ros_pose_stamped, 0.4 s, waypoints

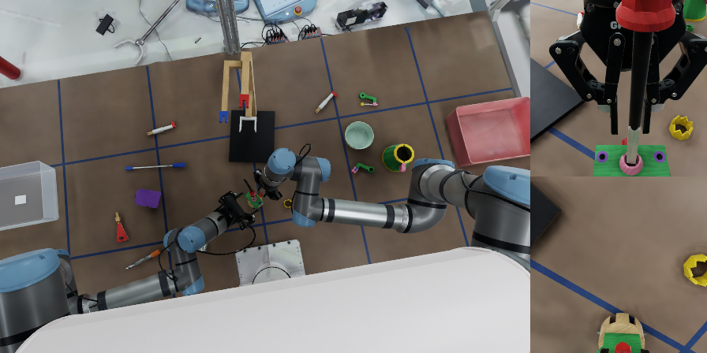R 324 -25 110, -13 22 -97, -87 -49 0, 29. L 288 40 118, 34 -63 -70, -88 -48 0, 82. Camera 155 -8 1347, 18 -3 -98, -18 -98 -1
right_pose: {position: {x: 0.3241, y: -0.0252, z: 0.1104}, orientation: {x: -0.857, y: 0.499, z: 0.114, w: 0.064}}
right_gripper: {position: 0.0295}
left_pose: {position: {x: 0.2884, y: 0.0395, z: 0.1176}, orientation: {x: 0.794, y: -0.470, z: 0.332, w: 0.197}}
left_gripper: {position: 0.0822}

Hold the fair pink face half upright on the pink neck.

right_pose: {position: {x: 0.3269, y: -0.0292, z: 0.1261}, orientation: {x: -0.858, y: 0.498, z: 0.113, w: 0.064}}
right_gripper: {position: 0.0299}
left_pose: {position: {x: 0.2831, y: 0.0500, z: 0.1291}, orientation: {x: 0.797, y: -0.468, z: 0.329, w: 0.193}}
left_gripper: {position: 0.0817}
